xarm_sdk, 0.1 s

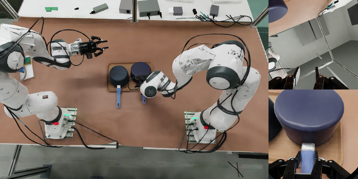R 261 -85 49, 49 8 -87, 15 -99 0, 36. L 435 174 322, 16 -98 8, 89 18 41, 40. Camera -224 -22 1153, 38 0 -93, 2 -100 1
right.set_servo_cartesian([260.9, -85.2, 48.6, -179.8, -30.0, 8.6])
right.set_gripper_position(345)
left.set_servo_cartesian([435.0, 173.9, 322.0, 78.5, 65.3, -1.0])
left.set_gripper_position(383)

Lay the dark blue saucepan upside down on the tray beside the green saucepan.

right.set_servo_cartesian([260.0, -84.9, 39.2, -180.1, -29.8, 8.0])
right.set_gripper_position(0)
left.set_servo_cartesian([435.2, 173.9, 322.1, 78.5, 65.4, -1.0])
